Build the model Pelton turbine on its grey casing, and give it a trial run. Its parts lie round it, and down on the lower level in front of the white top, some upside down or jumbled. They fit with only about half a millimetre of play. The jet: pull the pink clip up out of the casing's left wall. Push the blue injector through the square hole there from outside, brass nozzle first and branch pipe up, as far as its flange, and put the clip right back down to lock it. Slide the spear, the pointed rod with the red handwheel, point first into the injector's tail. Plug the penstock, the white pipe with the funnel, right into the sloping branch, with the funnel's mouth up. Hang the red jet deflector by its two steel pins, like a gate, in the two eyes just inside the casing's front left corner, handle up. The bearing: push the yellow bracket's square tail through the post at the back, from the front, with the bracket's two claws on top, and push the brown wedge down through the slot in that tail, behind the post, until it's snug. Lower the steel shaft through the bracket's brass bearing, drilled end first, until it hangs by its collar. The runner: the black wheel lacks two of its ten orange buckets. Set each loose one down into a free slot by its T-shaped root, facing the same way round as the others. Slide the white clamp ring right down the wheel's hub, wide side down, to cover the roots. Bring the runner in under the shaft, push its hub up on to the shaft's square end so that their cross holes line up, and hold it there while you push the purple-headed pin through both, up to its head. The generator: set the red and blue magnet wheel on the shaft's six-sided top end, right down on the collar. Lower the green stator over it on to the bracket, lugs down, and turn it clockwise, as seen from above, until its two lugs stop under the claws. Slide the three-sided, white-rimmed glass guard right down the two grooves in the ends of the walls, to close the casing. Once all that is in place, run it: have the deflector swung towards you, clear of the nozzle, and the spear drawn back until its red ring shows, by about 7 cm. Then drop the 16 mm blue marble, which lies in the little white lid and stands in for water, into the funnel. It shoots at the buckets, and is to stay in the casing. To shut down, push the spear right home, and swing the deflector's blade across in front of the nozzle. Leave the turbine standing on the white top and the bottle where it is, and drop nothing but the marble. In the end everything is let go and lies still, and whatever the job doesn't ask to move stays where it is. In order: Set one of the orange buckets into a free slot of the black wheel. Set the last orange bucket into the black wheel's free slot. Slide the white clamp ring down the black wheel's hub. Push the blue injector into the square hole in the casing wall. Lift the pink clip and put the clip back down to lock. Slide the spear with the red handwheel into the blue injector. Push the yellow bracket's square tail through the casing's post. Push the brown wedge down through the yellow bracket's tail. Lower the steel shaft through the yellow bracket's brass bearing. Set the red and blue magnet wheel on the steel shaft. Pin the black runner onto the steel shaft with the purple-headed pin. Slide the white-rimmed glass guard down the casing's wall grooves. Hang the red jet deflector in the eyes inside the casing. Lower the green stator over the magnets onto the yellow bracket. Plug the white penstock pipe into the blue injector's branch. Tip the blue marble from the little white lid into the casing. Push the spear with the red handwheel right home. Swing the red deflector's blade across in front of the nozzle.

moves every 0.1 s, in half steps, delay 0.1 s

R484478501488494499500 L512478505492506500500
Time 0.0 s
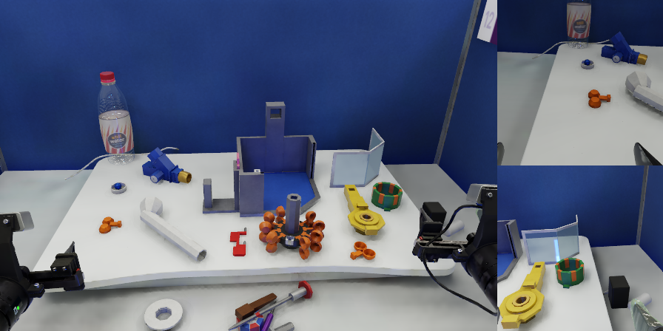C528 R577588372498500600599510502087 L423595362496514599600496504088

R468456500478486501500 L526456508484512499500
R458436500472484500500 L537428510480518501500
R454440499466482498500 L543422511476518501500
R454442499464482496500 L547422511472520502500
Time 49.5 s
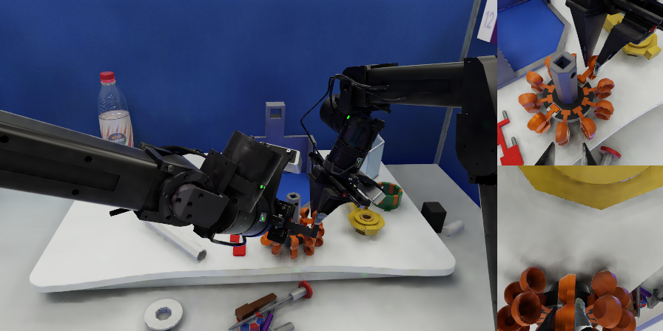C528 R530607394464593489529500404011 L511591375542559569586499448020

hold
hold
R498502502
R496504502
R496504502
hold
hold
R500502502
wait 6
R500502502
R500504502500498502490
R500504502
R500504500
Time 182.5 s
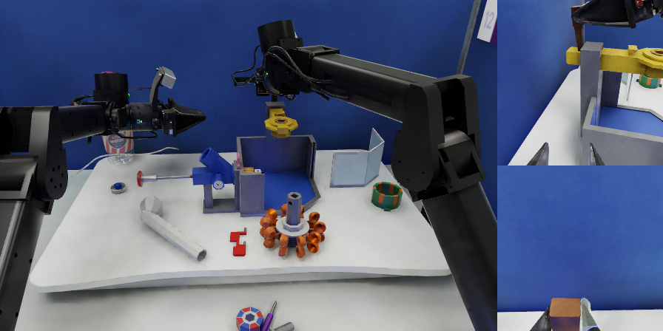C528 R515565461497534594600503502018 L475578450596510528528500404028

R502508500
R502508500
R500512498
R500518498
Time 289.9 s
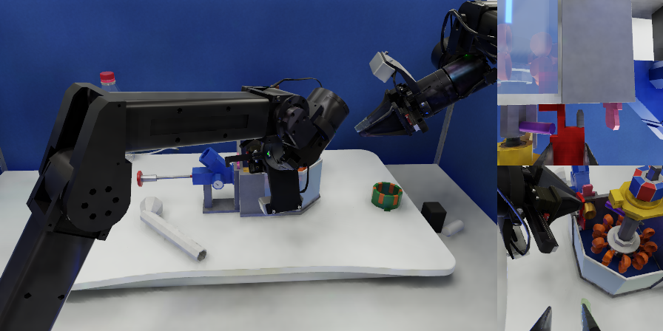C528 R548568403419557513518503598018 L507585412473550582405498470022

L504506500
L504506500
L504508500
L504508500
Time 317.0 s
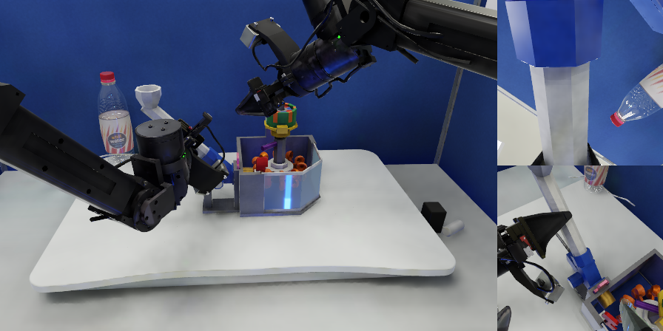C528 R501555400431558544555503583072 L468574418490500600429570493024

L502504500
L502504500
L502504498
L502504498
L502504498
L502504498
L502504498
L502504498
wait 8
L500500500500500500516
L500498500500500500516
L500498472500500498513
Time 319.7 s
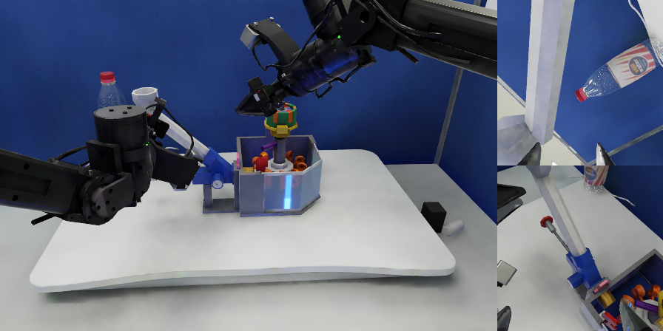C528 R501555400431558544555503583072 L452567407482512598455587481039

L432470498497480458500
L434472496499478458500
L434472496500478458500
L436472496500476460500
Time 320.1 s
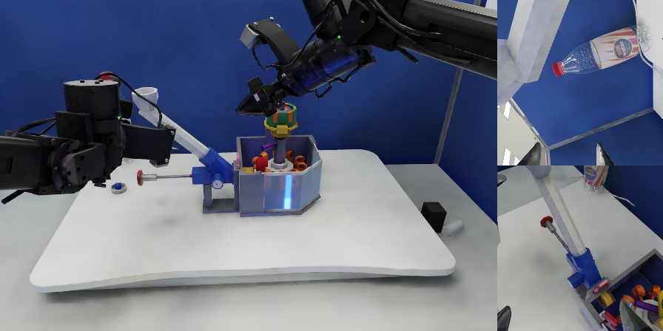C528 R501555400431558544555503583072 L441563406475520595477594474039

L436472496502476460500
L440476498502476460500
L444480501502476460500
L448482501500476460500
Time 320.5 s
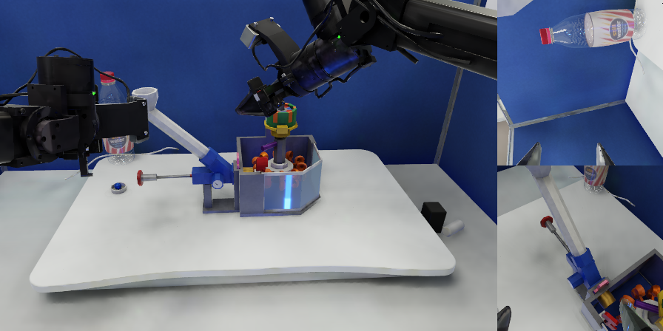C528 R501555400431558544555503583072 L430560406468528591503596471039

L452486503500476460500
L458494505500476460500
L459500508500476460500
L463502510498476460500
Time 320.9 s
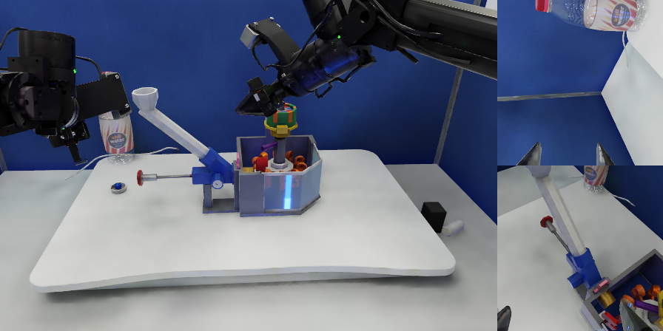C528 R501555400431558544555503583072 L421558406465539585532590472039

L467504512498476460500
L473512514496476462500
L477516515496476462500
L485520517496478462500
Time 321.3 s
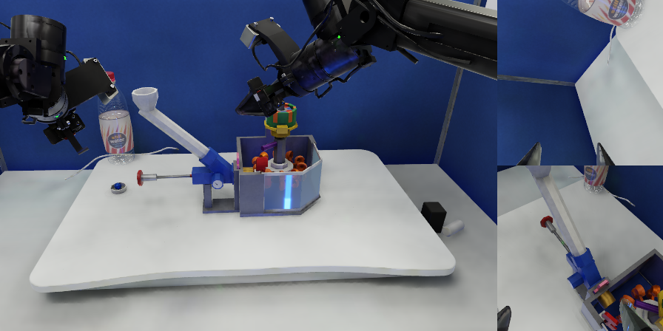C528 R501555400431558544555503583072 L416561409465552578557578473039

L489524519494478462500
L495530524492478461500
L499534524490480463500
L504540526490480463500
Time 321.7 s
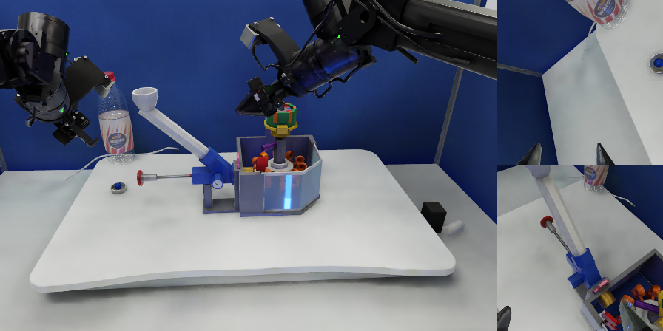C528 R501555400431558544555503583072 L416568413471565570576560475039

L510544529488480465500
L514548531486480465500
L516548531486480465500
L516550531484478467500
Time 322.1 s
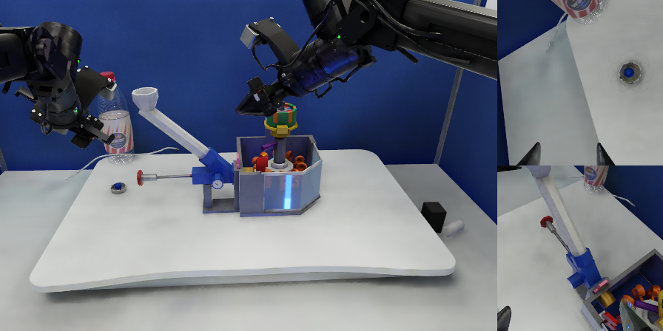C528 R501555400431558544555503583072 L419577418480577561588541477039

L516548531484476469500
L516550529482476471500
L516548529482476471500
L516548527480474473500
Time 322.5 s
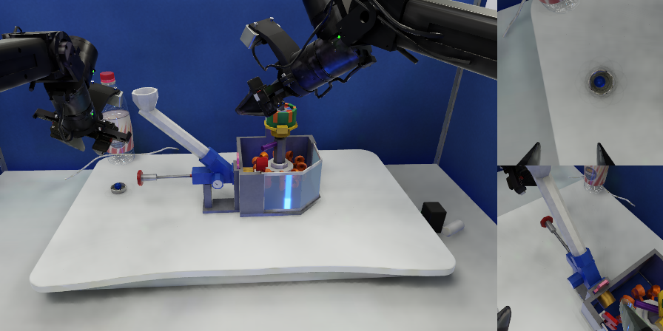C528 R501555400431558544555503583072 L423587424490587549597520485039

L513544525481474475500
L505530514487482483500
L501524512491486489500
L499520516494486492500
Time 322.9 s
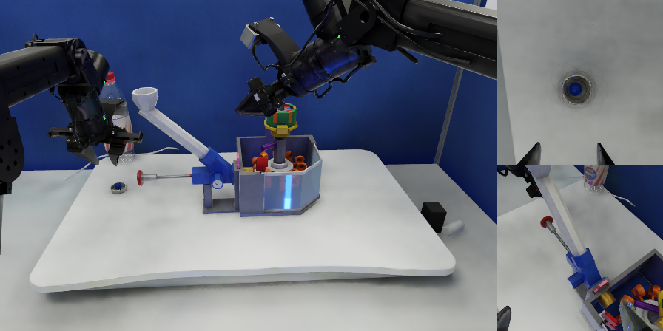C528 R501555400431558544555503583072 L427596427499593537600503495039

L499522516494488494500
L499518514494490496500
L495508510498492498500
L494508506
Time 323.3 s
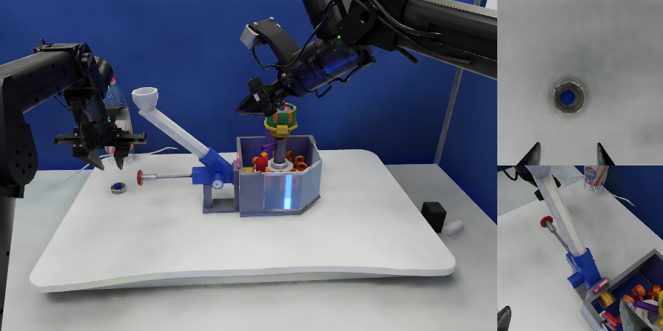C528 R501555400431558544555503583072 L428600429502594533600498499039

L491508510
L491512512
L491512513
L491514513
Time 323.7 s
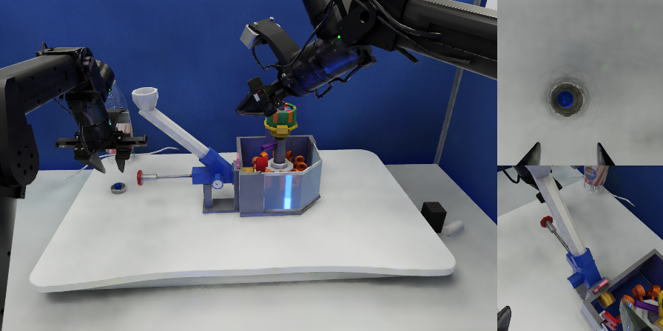C528 R501555400431558544555503583072 L428602430502595532600498500039

L491508512
L491504510
L491500510
L492500508
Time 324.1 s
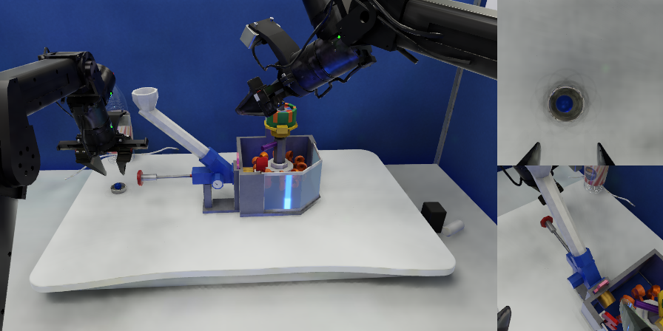C528 R501555400431558544555503583072 L428603430502595533600498500039

L492500506
L494498504
L496498502
hold
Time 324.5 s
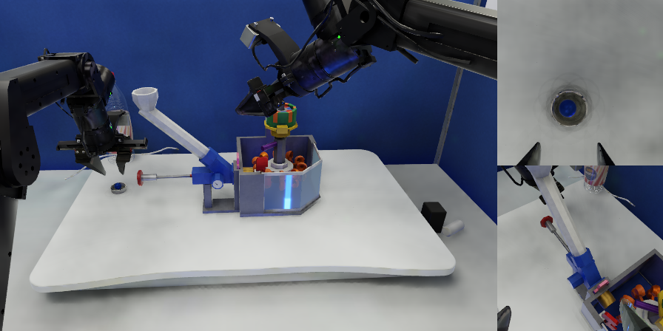C528 R501555400431558544555503583072 L427603431501594533600498501039

hold
hold
L500514506500496500483
L499528512500492500483
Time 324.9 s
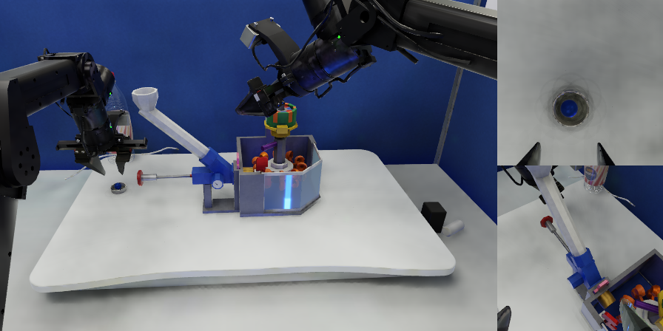C528 R501555400431558544555503583072 L427603431501594534600498502035

L499526510498492500490
L502524508
L504522508
L504518506
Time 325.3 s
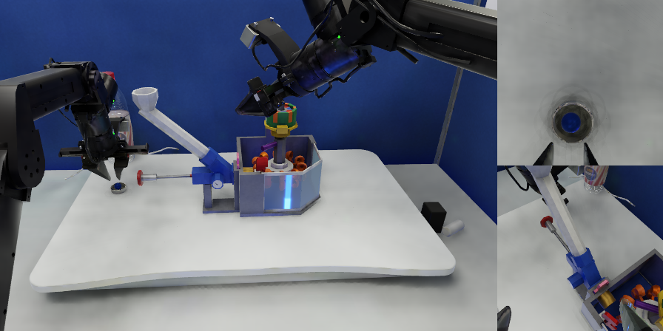C528 R501555400431558544555503583072 L426608433500594533600498506022

L502516506
L502516506
L502518504500498500500
L502518504
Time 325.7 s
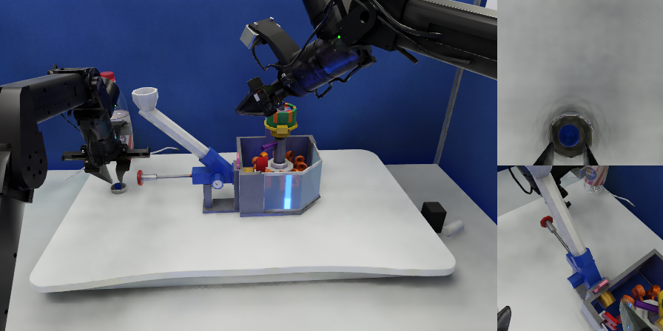C528 R501555400431558544555503583072 L426611434499594533600498506021

L502518506
L502514504
L502510500
L502504500
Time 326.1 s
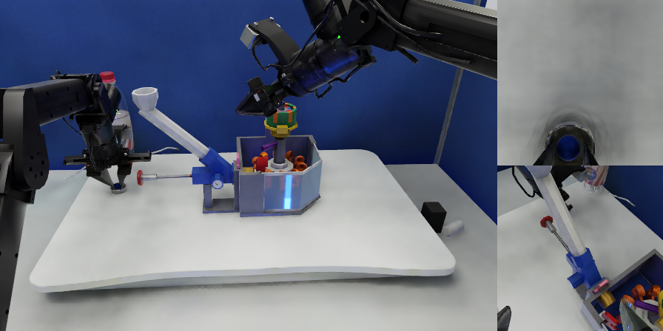C528 R501555400431558544555503583072 L426613435499594533600498507021

hold
hold
L502502500500502500479
L502502500500502500479
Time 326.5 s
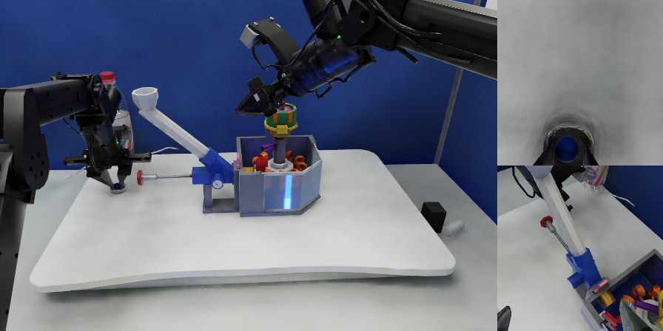C528 R501555400431558544555503583072 L426614435499594533600498507018

L502500500500502500486
L502502500500500500486
L502502500500500500486
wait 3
R506526506502508502460 L500472498
R511554513504514502460 L500444498
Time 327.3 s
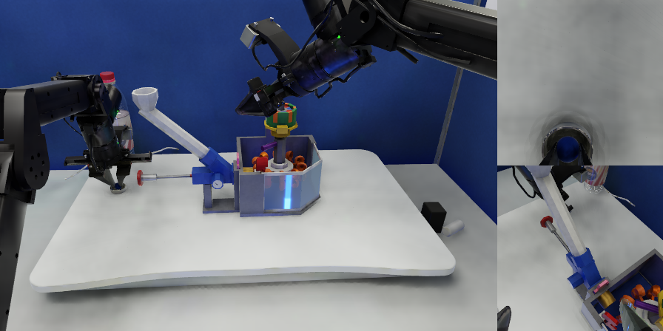C528 R501556400431557544555503583065 L427613435499594533600498507015

R519562517504520504460 L494424494504494496490
R521556521508520506460 L489424487508488492490
R519548521510520507473 L485426485510486493490
R519548523508520506491 L483416487517482489490
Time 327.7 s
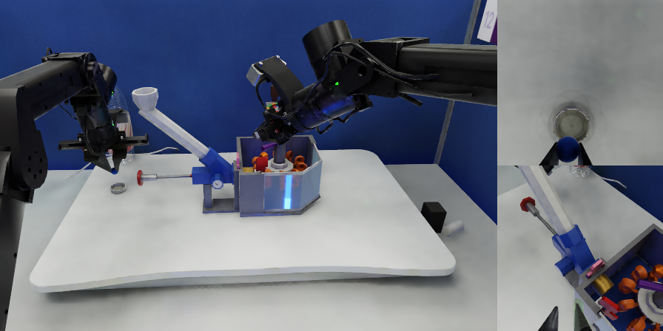C528 R504571402435557551563503578005 L426602434500593536599496510015

R519548521508518508500 L479418485519478487490
R517536517508516506500 L483434489517480487490
R513526515508514506500 L485430491521480487490
R513522515508512506500 L485426487521480485490
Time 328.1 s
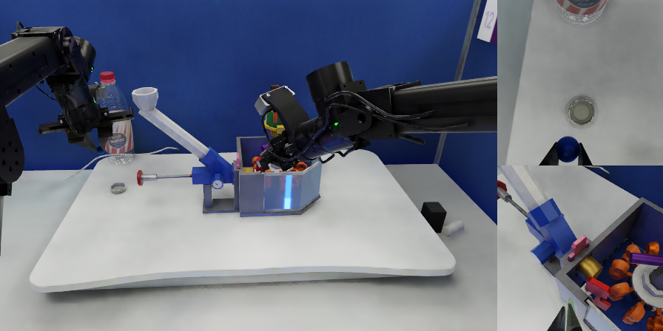C528 R507582404439553559571502571000 L422588431501589546596487523015

R511522513506512506500 L485428489521482487490
R511518513504510504500 L489426485521486489490
R509516511504510504500 L493426480521488491490
R509518511502508502500 L495416476520490493490
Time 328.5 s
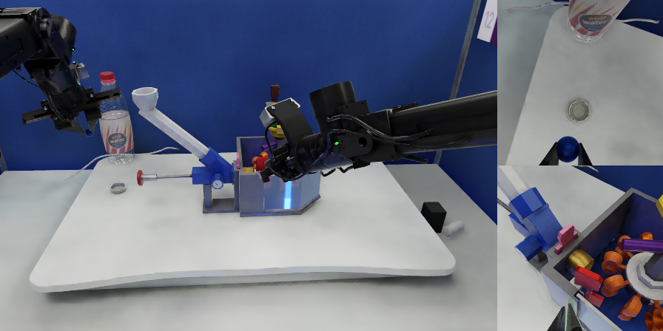C528 R509587405441551563574503568000 L419577428501584555593479530015

R506512508502506502500 L502416472520494497490
R504502506 L506422466518498501490
R504498506 L508424464516500503490
R504498504 L514426461514504507490
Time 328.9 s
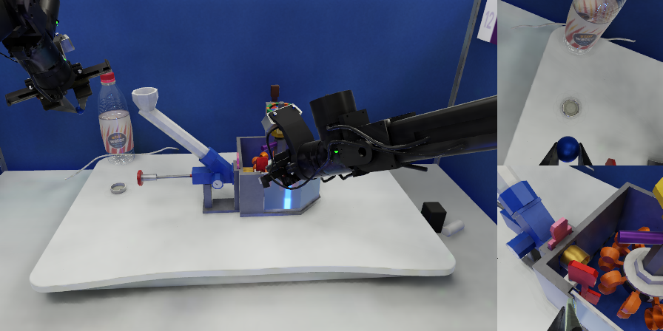C528 R509589406441550564575503566000 L420563422500577564592475530015

R504500504 L519434457511508513490
R502500502 L523434453511510515490
L525438453509512517490
L529442454507514518490
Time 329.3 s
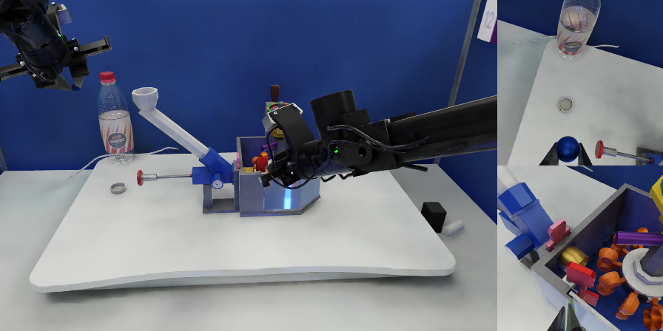C528 R510588406442549565575503566000 L425549413499571570595480522015

L531442454507516518490
L540446460507522520490
L550450467507524520490
L543464477505520516490
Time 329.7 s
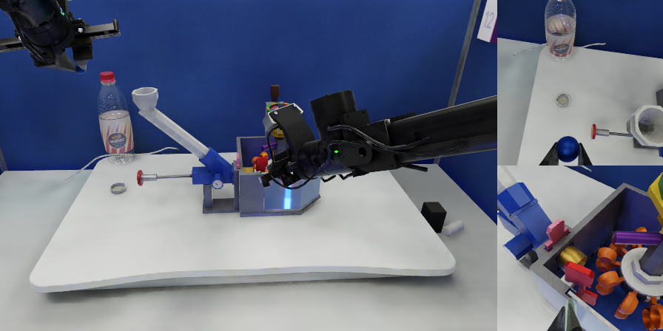C528 R510588407442549565576503565000 L434539406500568573599491508015

L544488499501520512490
L551508519499520510490
L556518527498520508490
L550520533498518506490
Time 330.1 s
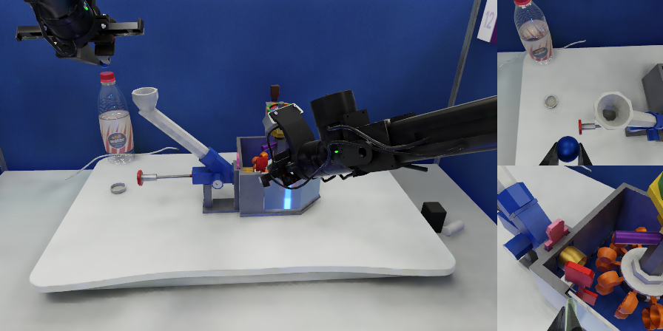C528 R510588407442549565576503565000 L443539407505569572600496497015

L542514535500514502490
L536514530498512502490
L531514524500510500490
L523516515500508500490
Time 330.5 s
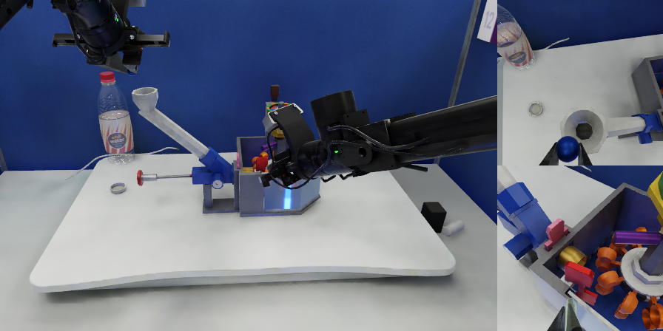C528 R510588407442549565576503565000 L451544413509571569599499488015

L517512515
L515510515502504500490
L509510511
L506510506
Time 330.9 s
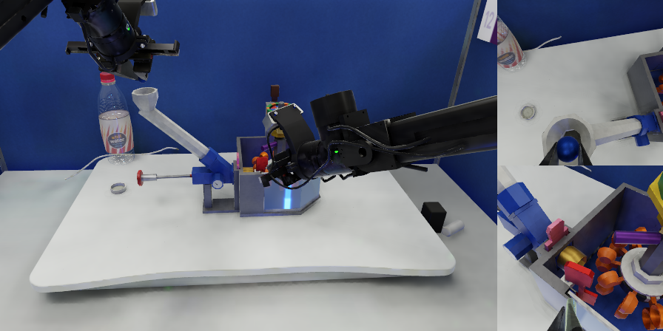C528 R510588407442549565576503565000 L454548416511572568599499485015

L502506504
L502498502
L502498502506502498490
L500496500
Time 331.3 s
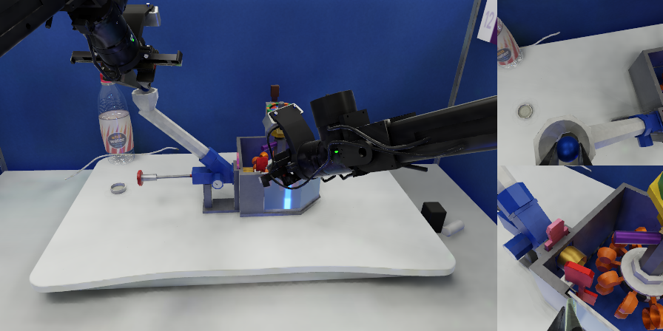C528 R510588407442549565576503565000 L454552416511573568599499485015

L502490500
L500486502
L500486502
L500486502
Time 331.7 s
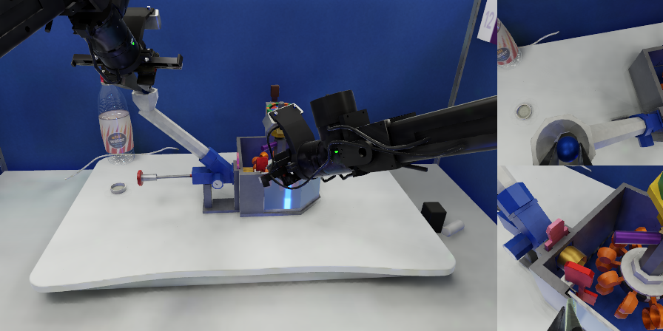C528 R510588407442549565576503565000 L454552416511573568599499485015

L500488502
L500490500
L500492500
hold
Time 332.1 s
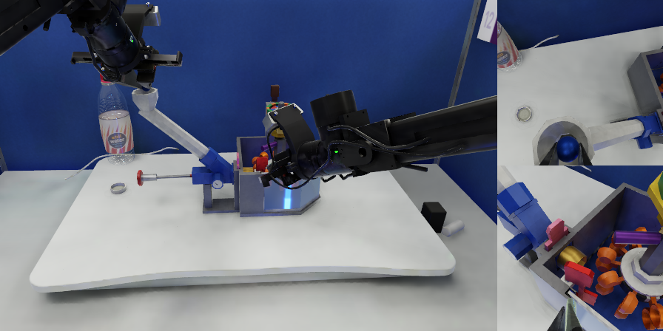C528 R510588407442549565576503565000 L454551416512572569599499484015

hold
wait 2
L500500500500500500514
L500500500500500500512
L500500500500500500509
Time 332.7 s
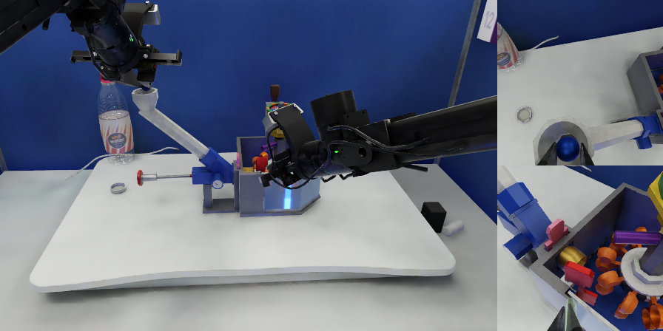C528 R510588407442549565576503565000 L454550416512571569599499484022

hold
hold
hold
hold
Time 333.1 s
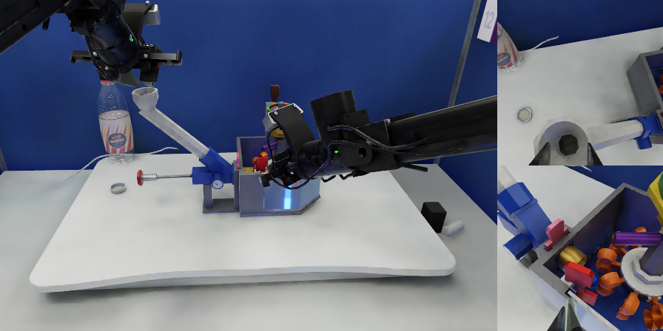C528 R510588407442549565576503565000 L454550416512571569599499484026

hold
hold
hold
hold
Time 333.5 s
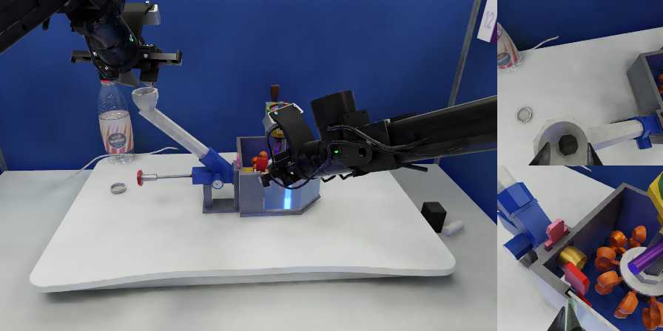C528 R510588407442549565576503565000 L454550416512571569599499484026

hold
hold
hold
hold
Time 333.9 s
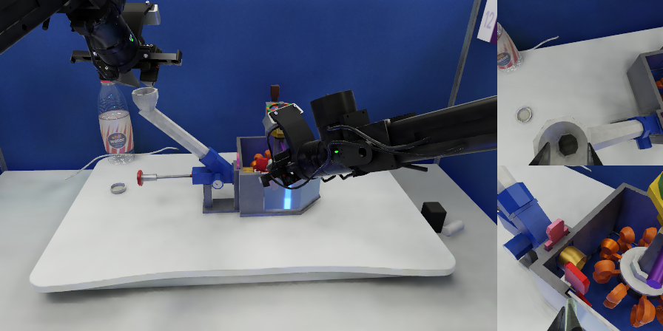C528 R510588407442549565576503565000 L454550416512571569599499484026

hold
hold
hold
hold
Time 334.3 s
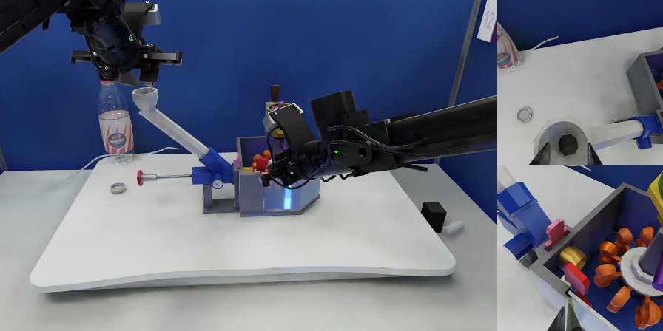C528 R510588407442549565576503565000 L454550416512571569599499484026

hold
hold
hold
hold
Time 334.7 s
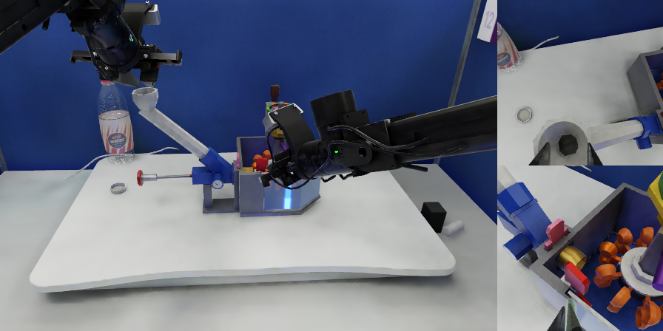C528 R510588407442549565576503565000 L454550416512571569599499484026

hold
hold
hold
hold
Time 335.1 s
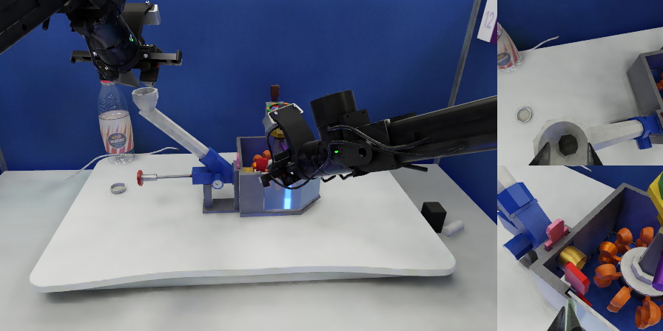C528 R510588407442549565576503565000 L454550416512571569599499484026

hold
hold
R494500508 L495480486500500500474
R485500515 L492458469500500498474
R487498511 L470486472504496494488
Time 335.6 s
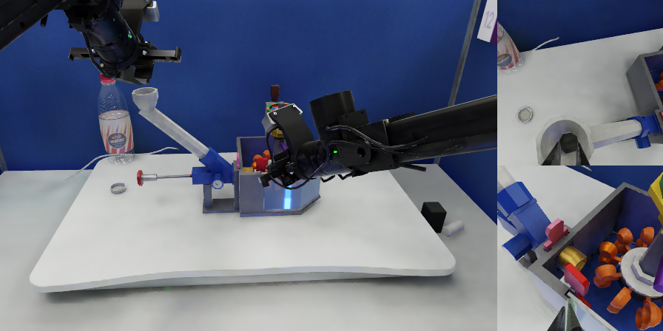C528 R509589407442550565576503565000 L454548415512571570599499484006

R494496504 L449528483509494488500
R498496502 L448538501513494489500
R498496502 L465542510517502489500
R498494502 L477550511519510489500
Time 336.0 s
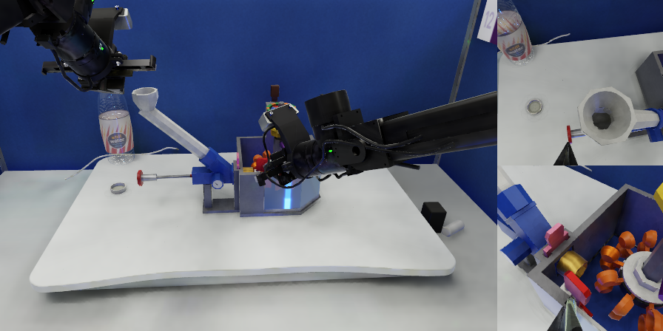C528 R508589408442550565576503565000 L445554411514566574599493487000

R498496502 L479560511519512489500
L485560509519514491500
L492560508520518493500
L496560508522520493500
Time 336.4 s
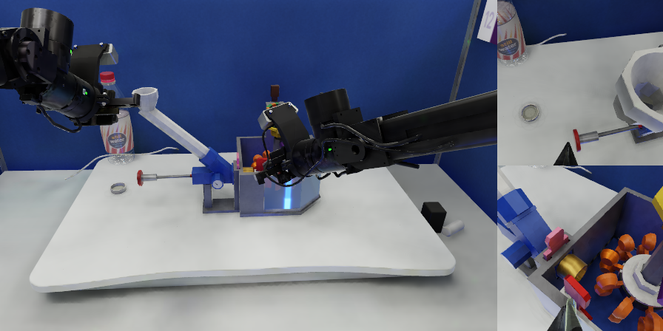C528 R508589408442549565576503565000 L441566411522559577597489480000

L496560506524522495500
L498560506524522497500
L500556506524522499500
L499554510524520499500
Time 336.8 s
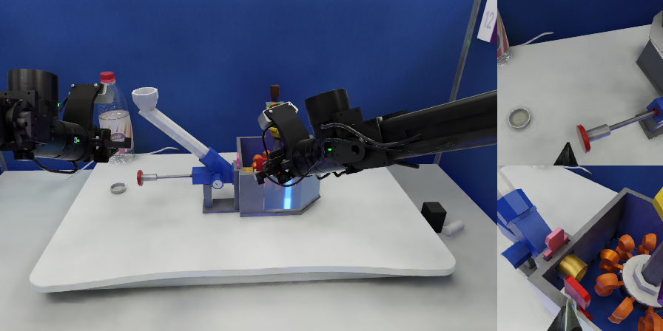C528 R508588408442549565576503565000 L439580411534549580594489467000

L499552510520518501500
L502542508518516501500
L503530510516512503500
L505526512514510503500
